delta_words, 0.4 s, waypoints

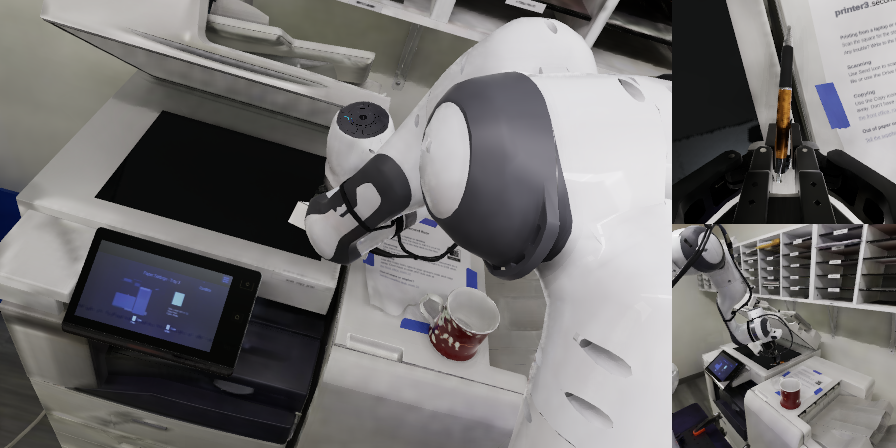R 162 686 675, 14 94 31, 91 0 -41, 15. Camera 727, 15 70 70, 98 -21 0

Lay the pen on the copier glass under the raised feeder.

R left 69 up 4 away 17 ccw 11 tipright 1 close 15
